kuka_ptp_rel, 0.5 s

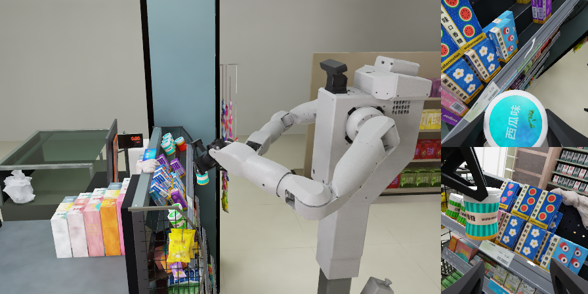R joints -34 -63 59 123 -53 -5 -26, 585 -136 154, 88 46 -10, 47 -86 20, 61. L joints 66 39 -67 -96 82 53 2, 656 -30 182, 30 -68 -67, -80 -56 20, 54. Torso joints -63. Base. Camera 765 1515 846, -12 -93 -34, -99 12 0

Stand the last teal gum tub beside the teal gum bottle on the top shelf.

R: PTP_REL {A1 -0.15, A2 0.01, A3 0.12, A4 -0.09, A5 0.16, A6 0.00, A7 0.06}
R: GRIP(61.4)
L: PTP_REL {A1 -0.78, A2 -4.75, A3 -1.51, A4 -3.32, A5 10.97, A6 -5.71, A7 -18.02}
L: GRIP(40.4)
